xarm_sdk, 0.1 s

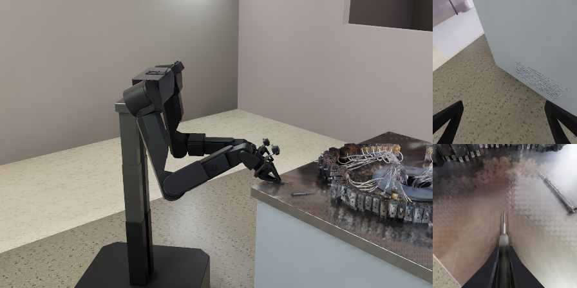R 652 -214 13, 78 -3 -62, -5 -100 -1, 12. L 608 269 -121, 84 8 -54, 1 -99 -14, 99. Base. Camera 674 -1951 792, -14 93 -34, 99 15 0
right.set_servo_cartesian([651.7, -214.3, 13.5, -179.5, -51.4, -3.1])
right.set_gripper_position(101)
left.set_servo_cartesian([607.9, 269.4, -121.4, -165.9, -56.3, -11.5])
left.set_gripper_position(843)
base.move(0.0, 0.0, 0.0)

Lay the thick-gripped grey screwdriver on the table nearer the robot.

right.set_servo_cartesian([652.1, -214.7, 13.6, -179.5, -51.8, -3.2])
right.set_gripper_position(369)
